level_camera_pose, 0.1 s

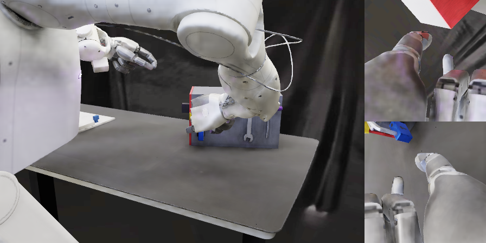R 61 295 900, 3 50 87, 99 12 -10, 31, tips -45 -79 197, -41 -117 195, -23 -77 97, -3 -80 91, 15 -86 82. L -99 155 1111, 77 61 -18, 17 7 98, 32, tips -44 78 198, -42 117 197, -20 77 100, 0 78 93, 19 82 85. Camera 397, 0 29 96, 100 0 0
R515574475503550587599512490031t500500500i500500500m500500500r500500500l500500500 L475539528577561482517507598032t500500500i500500500m500500500r500500500l500500500

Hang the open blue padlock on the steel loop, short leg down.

done
